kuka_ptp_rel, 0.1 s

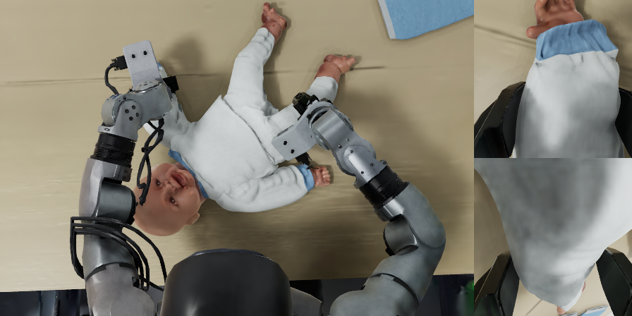R joints -52 -42 41 4 -47 1 68, 341 -125 40, 39 8 -92, 69 63 36, 54. L joints -66 31 -27 40 -91 52 59, 385 172 26, 39 17 -91, 29 -95 -6, 63. Camera 149 2 861, 12 1 -99, 0 -100 -1

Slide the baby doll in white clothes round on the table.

R: PTP_REL {A1 4.30, A2 -1.62, A3 -2.34, A4 -4.89, A5 1.43, A6 2.68, A7 0.76}
R: GRIP(46.6)
L: PTP_REL {A1 -1.16, A2 -1.40, A3 -0.26, A4 0.56, A5 4.42, A6 3.07, A7 -4.91}
L: GRIP(56.0)
